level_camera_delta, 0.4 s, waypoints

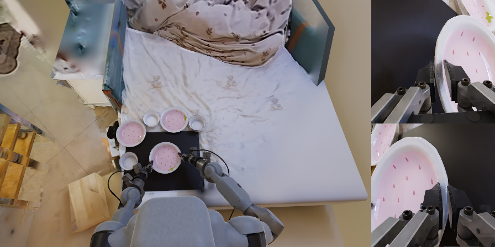R -23 1286 393, -62 62 48, 76 62 19, 10. L -198 1287 336, 24 62 74, 74 -61 28, 12. Camera 1367, 1 90 43, 100 -1 0

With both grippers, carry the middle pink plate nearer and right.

R571503449500500500490 L574503450501501499488
